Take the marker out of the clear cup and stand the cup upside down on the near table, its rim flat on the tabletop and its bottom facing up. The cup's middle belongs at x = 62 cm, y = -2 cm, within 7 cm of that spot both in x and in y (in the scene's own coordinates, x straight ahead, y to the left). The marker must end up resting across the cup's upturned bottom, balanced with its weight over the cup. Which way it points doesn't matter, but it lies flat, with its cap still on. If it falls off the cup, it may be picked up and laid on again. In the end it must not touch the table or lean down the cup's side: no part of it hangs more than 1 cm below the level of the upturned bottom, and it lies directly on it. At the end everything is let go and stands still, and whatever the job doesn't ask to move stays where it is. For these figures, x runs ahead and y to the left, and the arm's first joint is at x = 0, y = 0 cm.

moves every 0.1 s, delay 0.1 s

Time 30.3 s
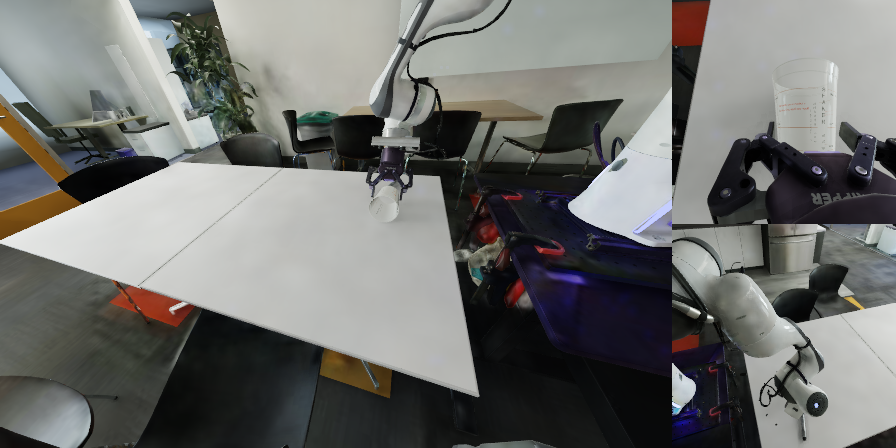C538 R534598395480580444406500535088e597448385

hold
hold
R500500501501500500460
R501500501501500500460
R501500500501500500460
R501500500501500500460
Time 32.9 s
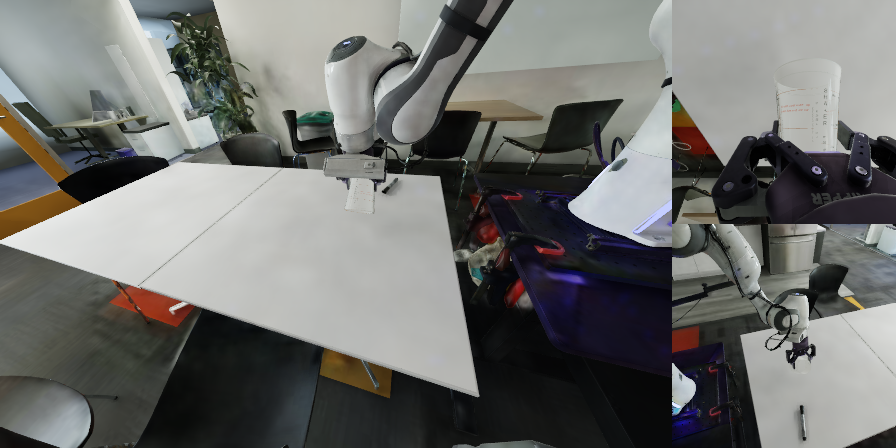C538 R513582389512592537405501530077e584442329

R471497507530499492490
R470497507531499492490
R469497507531499492490
R468497507531498492490
R473503508527498494490
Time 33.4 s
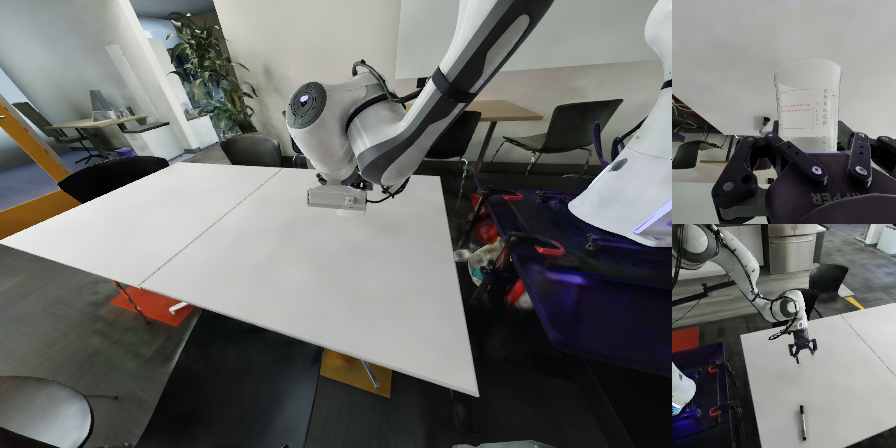C538 R505581387521574564404502529077e577457313

R479507509521498496490
R485509510517499497490
R488507511513499498490
R490504510511500498490
R491503508510500498490
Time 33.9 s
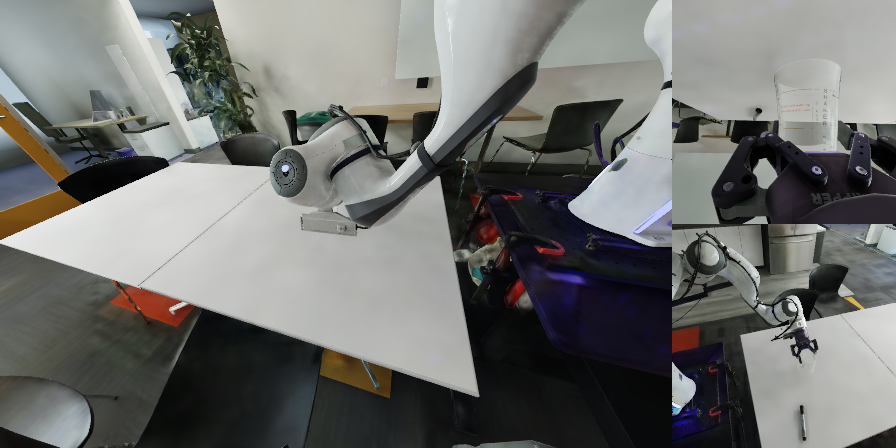C538 R500586388524558578404501528077e573473305

R491503506509500499490
R492504505509499499490
R493502505508499499490
R495499505506499499490
R495497504505500499490
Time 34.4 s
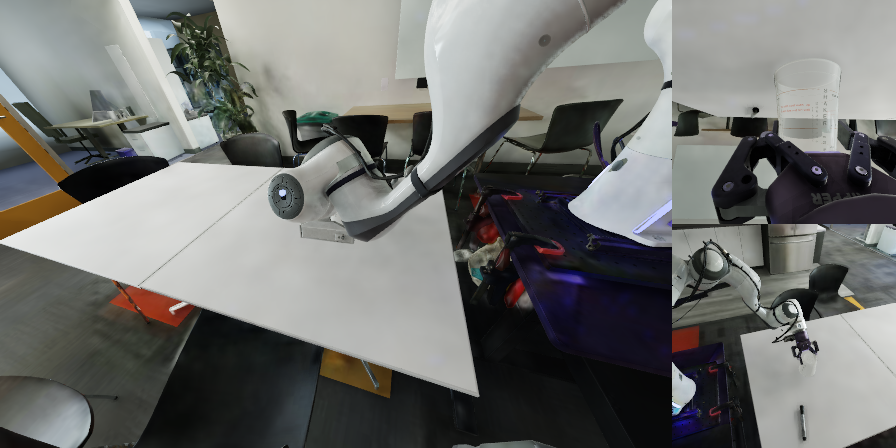C538 R499588388524553581404501528077e572479304

R496497504504500500490
R497497504504500500490
R497497505503500500490
R498497504
R498498503
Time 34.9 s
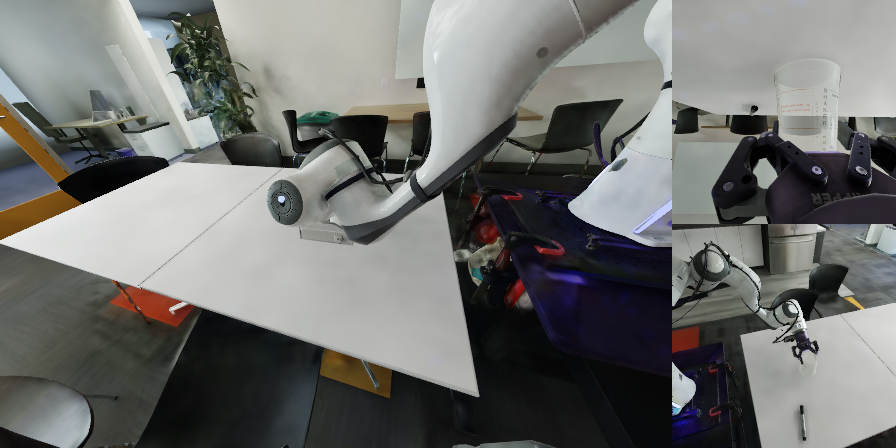C538 R498588389524551583404501528077e571480304

R499499503
hold
hold
hold
R500501498
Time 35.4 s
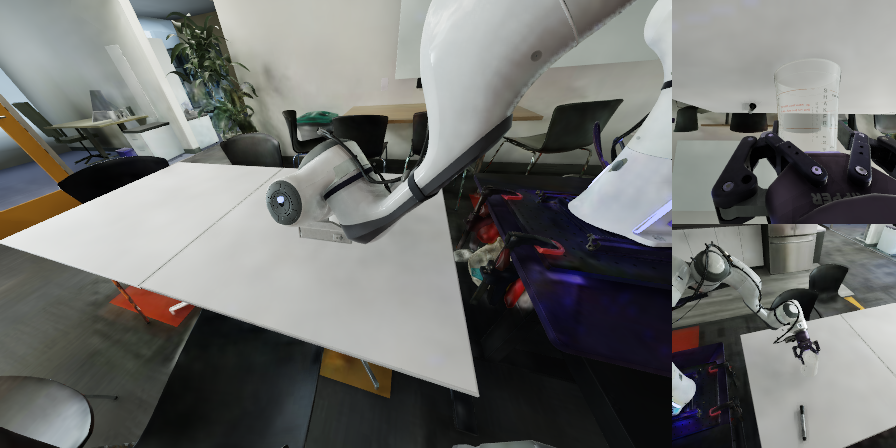C538 R498587390524549583404500528077e571481305

R500502498
R501502498
R501502498
hold
hold
hold
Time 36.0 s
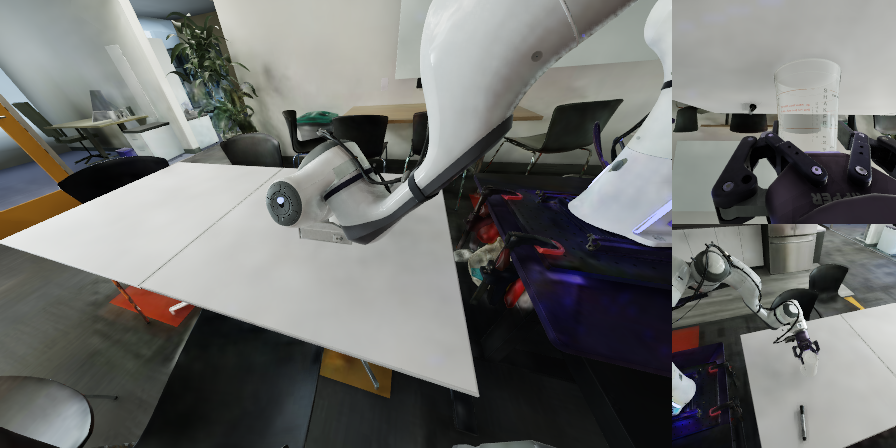C538 R498588389524550583404500528077e571481305

hold
R500499500500500500514
R500499500500500500511
R499483496496501501511
R498466491493502502506
R501449490487505504500
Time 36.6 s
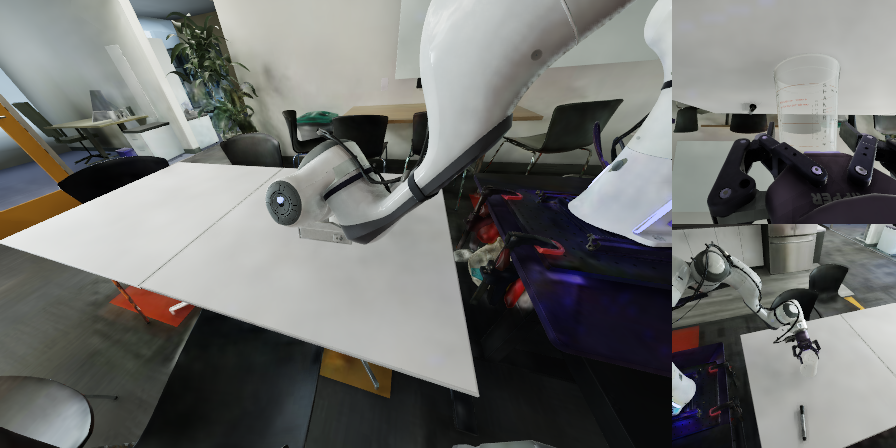C538 R497587389524550583404500528088e571479305

R506438490481506504500
R519450499475508505500
R531466507471509506500
R540486515470509508500
R542501519469507510500
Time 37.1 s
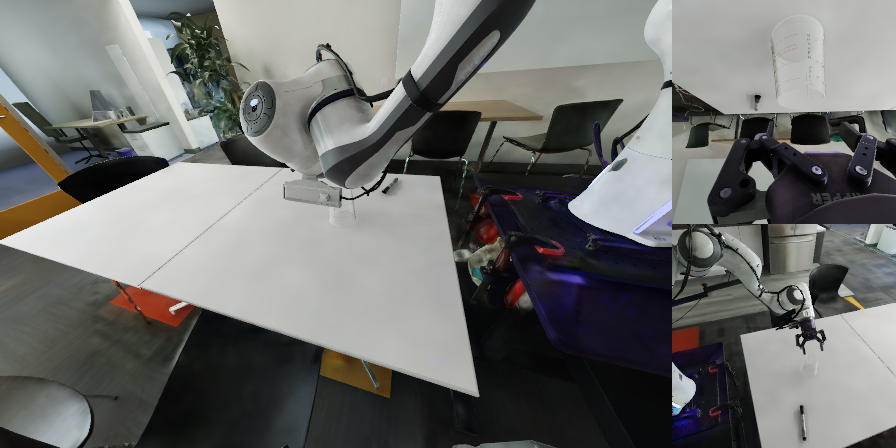C538 R497569391527566570407499537088e575461312

R543508519470506511500
R542510516470506512500
R541510515471506513500
R540509515472506513500
R531506507478504511500
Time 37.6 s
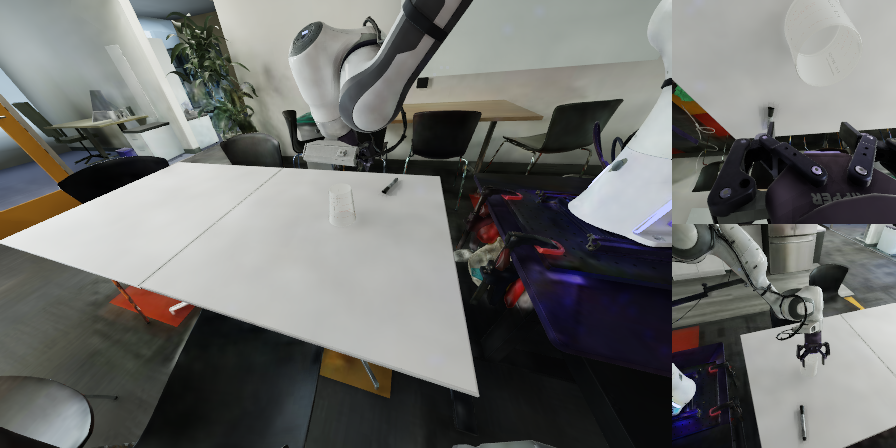C538 R510571404523587543412501547088e581446328

R530507508482503511500
R530511509483503511500
R534515513484503511500
R536518518486503510500
R537518522488503509500
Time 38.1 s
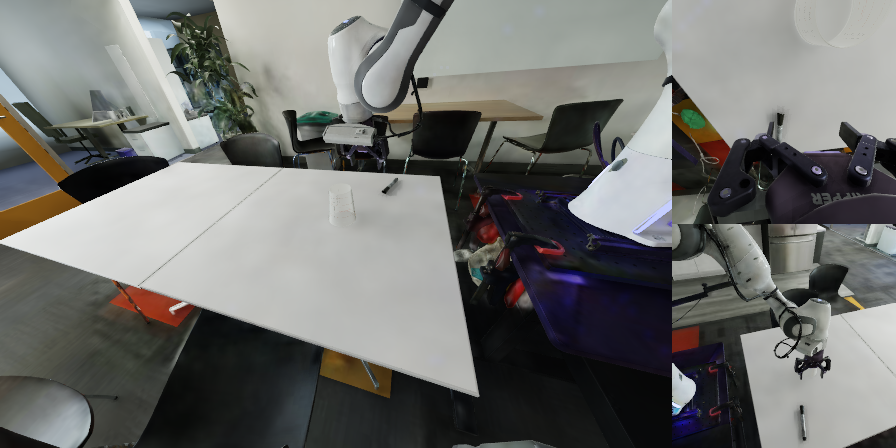C538 R521574412516596523415502552088e586439342

R536518522489502508500
R527513513492501507500
R526514513493502507500
R527515514493502507500
R529517517493502507500
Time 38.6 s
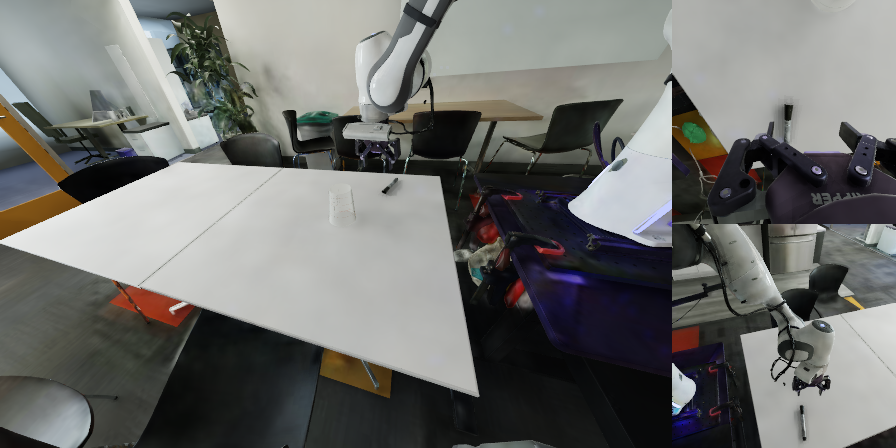C538 R532581422510599511417502555088e588439353

R526514516495502506500
R525513516496502505500
R521513513497501505500
R519513511497501505500
R518513510498501504500
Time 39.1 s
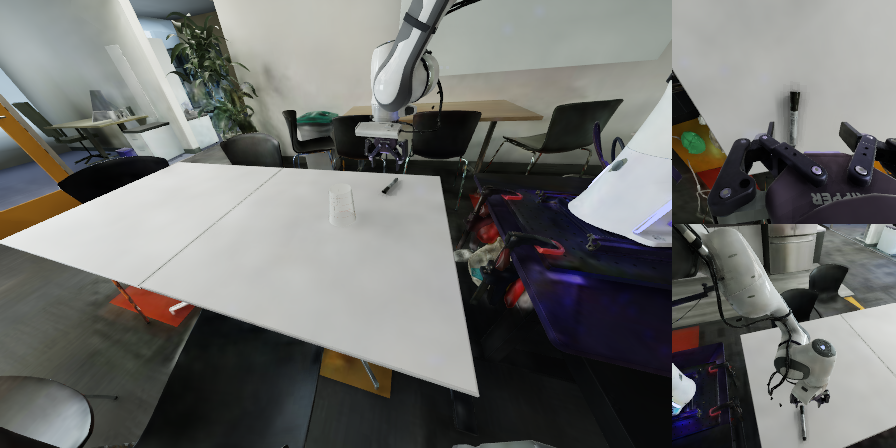C538 R540585429505600504418502557088e590439361

R517513509498501503500
R515512507499501503500
R513512506
R512512506500501503500
R512512506
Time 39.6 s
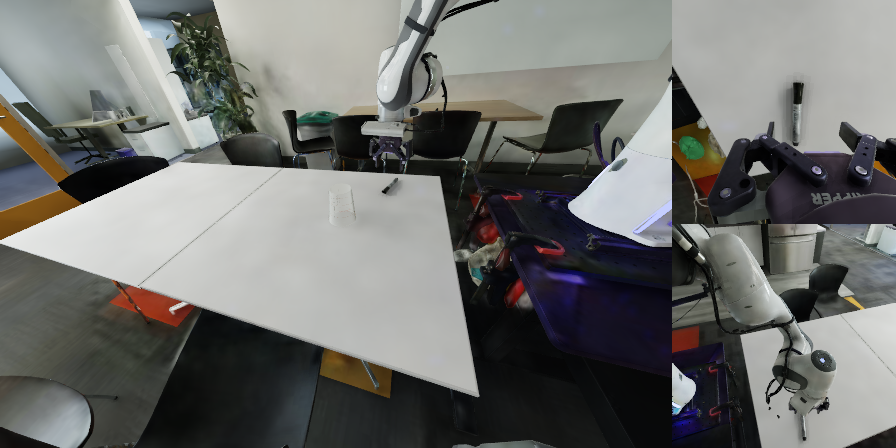C538 R543587432503600500418502557088e592440365

R513512506500501502500
R512511505
R509510504
R507509502
R506508501
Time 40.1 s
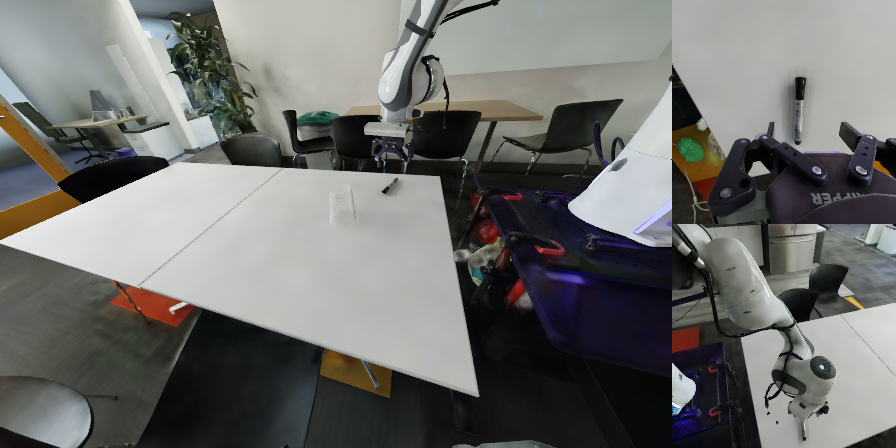C538 R545588433502600499418502558088e592440367

R506508501
R506508502
R507507501
R506505501
R504502500
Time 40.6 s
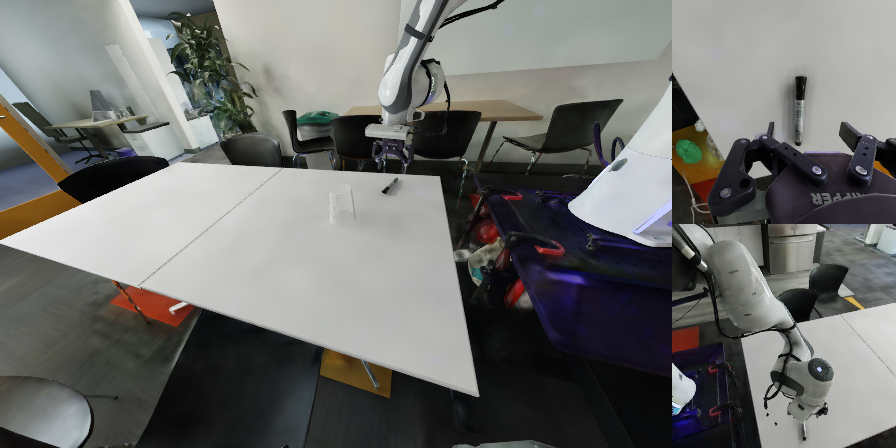C538 R546590433501600500419501558088e591441368

R502499500
R501498500
R500497500
R500497500
R500497500
R500497499
R499498499
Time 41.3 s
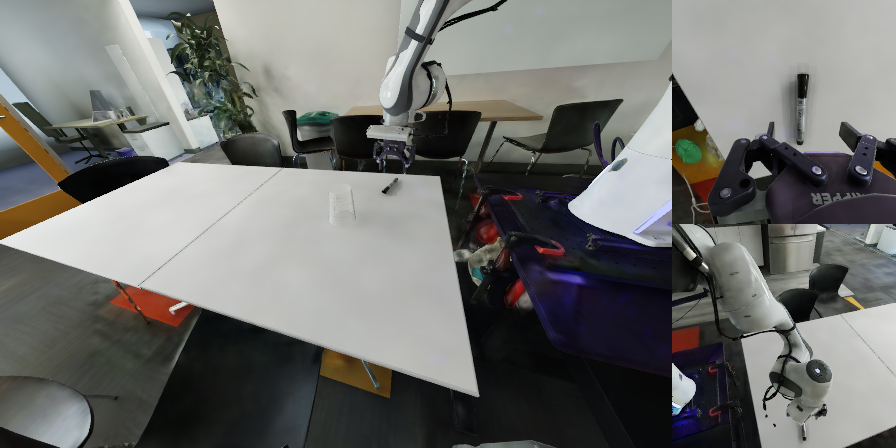C538 R547591434501600500419500558088e591441368

R499498498
R500498498
R500498499
hold
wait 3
R501500498
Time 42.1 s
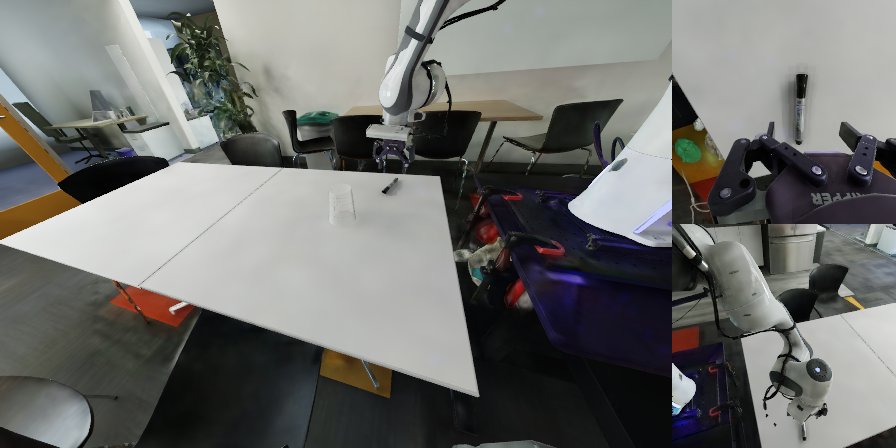C538 R546590434501600501419500558088e591441367

R501500498
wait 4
R500511500499499500460
R500520500499499500460
R500521501499499500460
R499526503500498500464
R498528506501498500474
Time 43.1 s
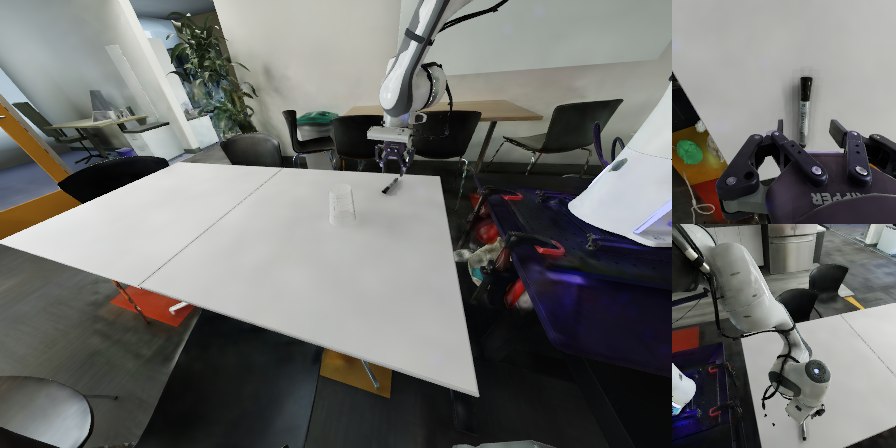C538 R547592432501600499419501558061e591442368

R496528509502498501484
R495526510502498501493
R494524511502498501500
R493522512
R493521512502498501500
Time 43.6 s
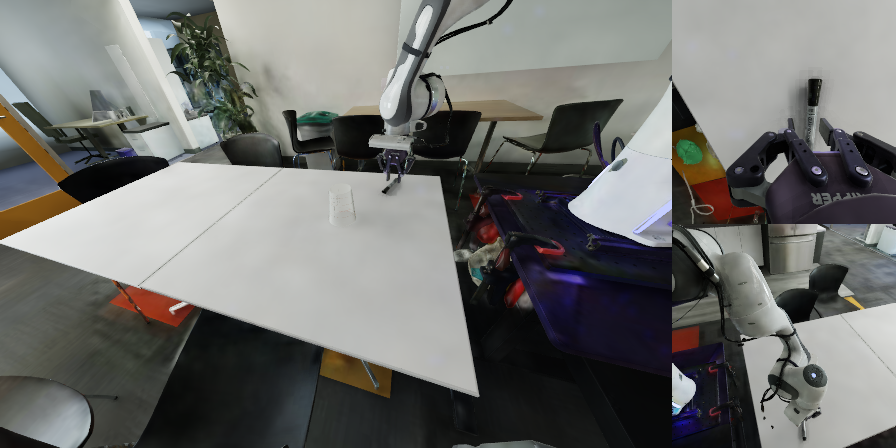C538 R549598431502600498418502557040e589445369

R493521511502498502500
R493520511502498502500
R493518511
R493515511
R493513510
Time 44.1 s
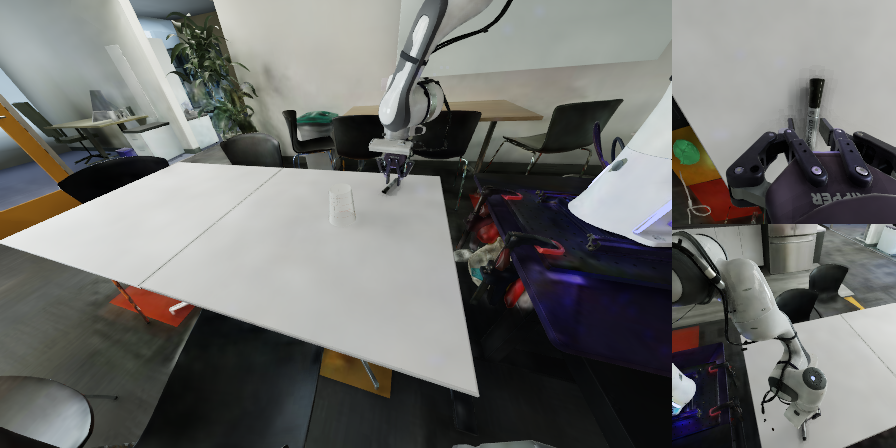C538 R549601432501600499417502556040e587447371

R493512510
R493511509
R495511508
R497508506
R498505503
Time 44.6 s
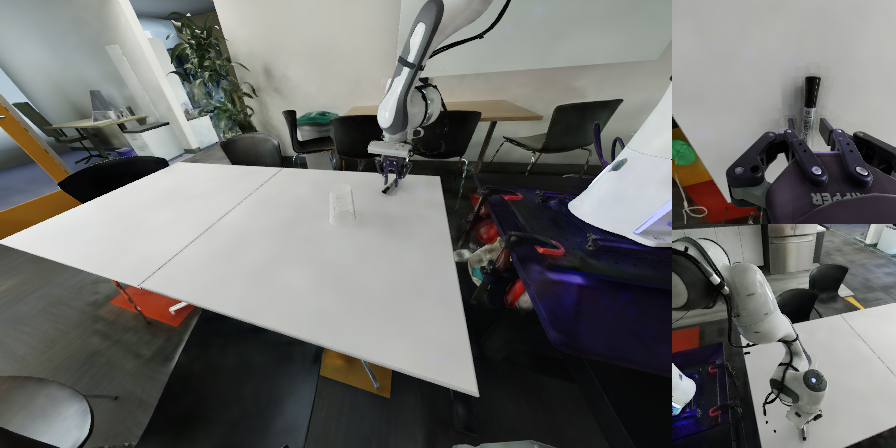C538 R547603433500600500417500555040e587449372

hold
hold
R500497499
R501497499
R501497499
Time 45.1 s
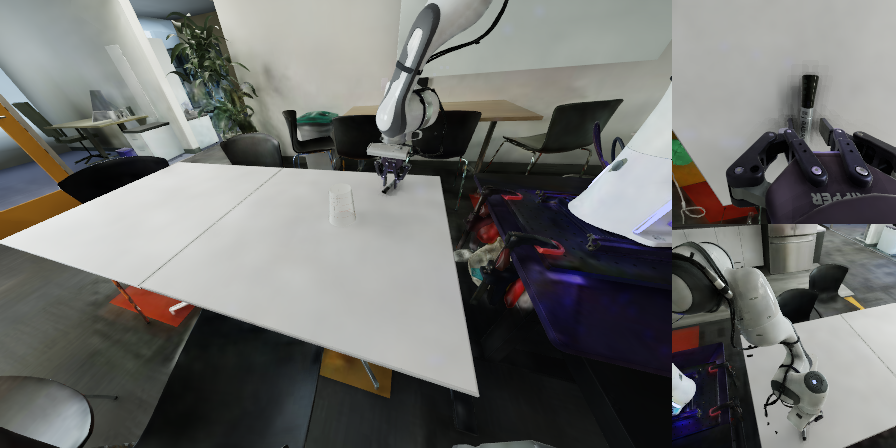C538 R547604434500600500417500555040e586450373

R501497499
R501497499
R501497499
R501497499
R501497499
R501497499499500500460
R502497499499500499460
R502498498499500499462
R503499498499500499472
R503499498499500499481
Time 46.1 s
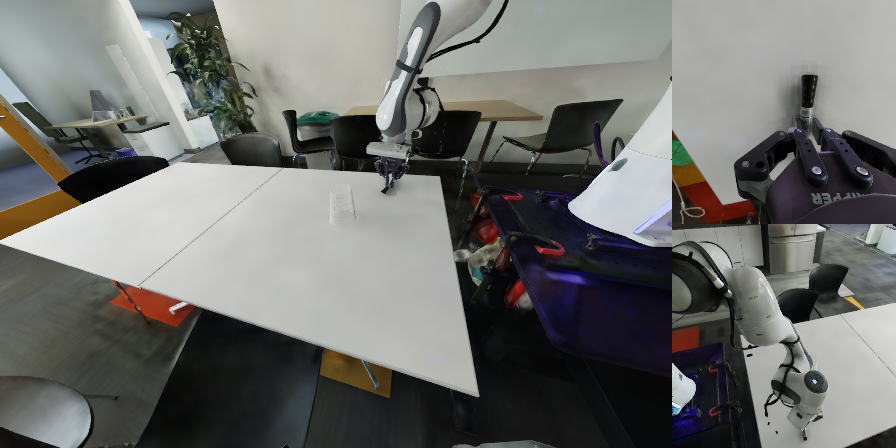C538 R546604435500600500417500555017e586450373

R503499498499500499485
R499481494499500499485
R495464491500500499485
R482450479
R471442467
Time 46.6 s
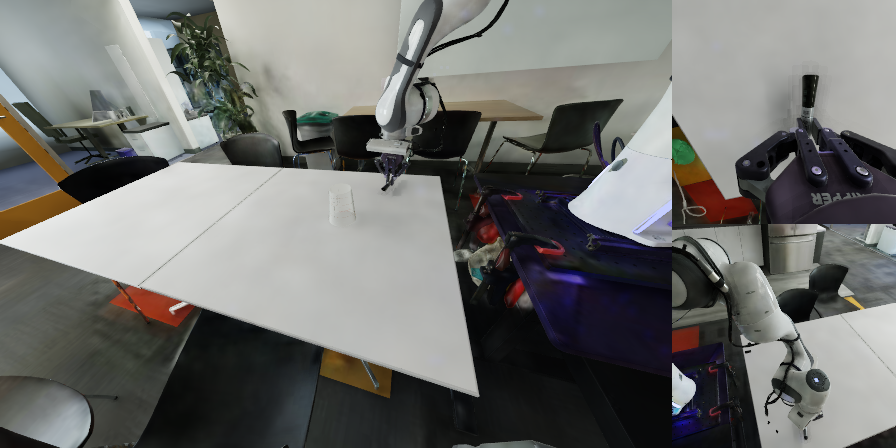C538 R545599434500600499417500555015e587447371

R464442458
R462444454
R463448455
R464450458
R467460463
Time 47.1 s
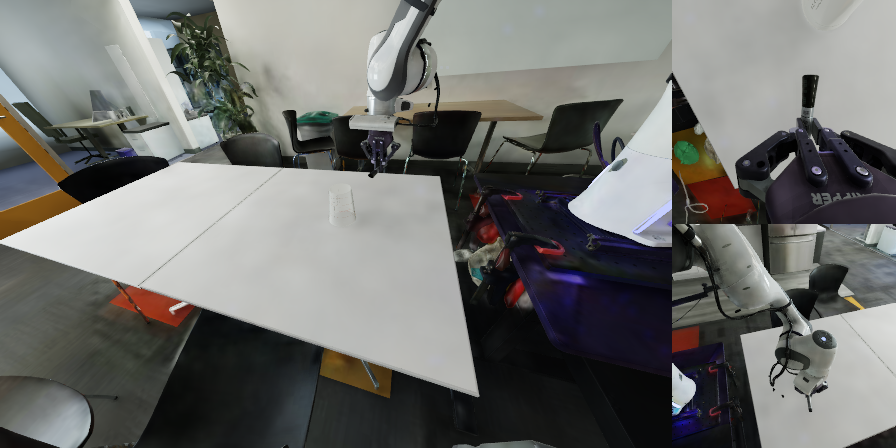C538 R530578419500600499416500554015e592436358

R469468468
R470475472
R477484484502502499490
R474491484503502498490
R471495481503502498490
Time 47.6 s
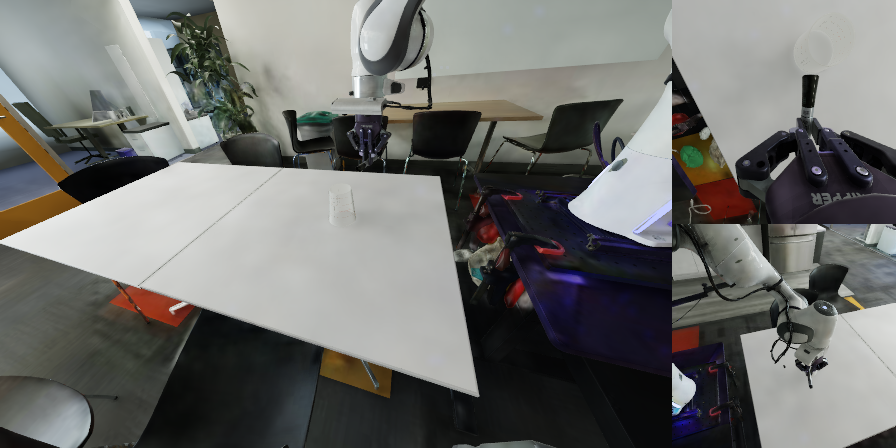C538 R519567405499600498416501554015e596431350

R465496476504501498490
R469499482504501498490
R466503481504501498490
R464507480504501498490
R462509479504501498490
